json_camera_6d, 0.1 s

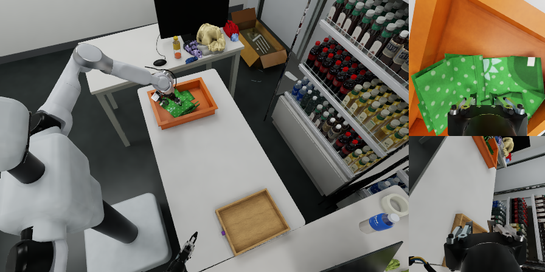R -37 376 843, 38 -38 84, 37 -77 -52, 33. L -161 -206 1445, 27 25 93, -74 -56 37, 28. Camera 1131, 0 -55 -84
{"right": {"position": [-0.037, 0.376, 0.843], "rotation": [-0.847, -0.509, 0.154, 0.370, -0.772, -0.516], "gripper": 0.033}, "left": {"position": [-0.161, -0.206, 1.445], "rotation": [-0.615, 0.788, -0.032, -0.741, -0.563, 0.365], "gripper": 0.028}}

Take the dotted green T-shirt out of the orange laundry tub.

{"right": {"position": [-0.037, 0.376, 0.843], "rotation": [-0.847, -0.509, 0.154, 0.370, -0.772, -0.516], "gripper": 0.032}, "left": {"position": [-0.156, -0.205, 1.450], "rotation": [-0.612, 0.790, -0.032, -0.742, -0.560, 0.368], "gripper": 0.027}}
